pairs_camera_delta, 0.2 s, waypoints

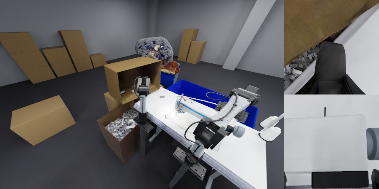R 556 131 627, 35 49 80, 71 42 -57, 98. L 36 -16 1185, -1 47 88, 100 0 1, 29. Camera 792, 0 -80 -60

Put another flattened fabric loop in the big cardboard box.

R: position x=+0 y=+0 z=+0 | L: position x=-12 y=-53 z=+62 rotation rx=+7.6 ry=+0.7 rz=+0.0 grip=-29
